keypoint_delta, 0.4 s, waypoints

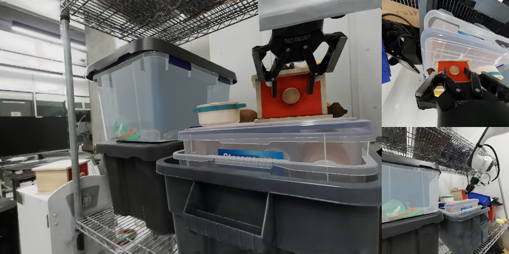R 204 -54 375, 21 79 57, -94 0 34, 59. Camera 260, 0 2 100, 100 6 0

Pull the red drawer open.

R500512506497499503505499500
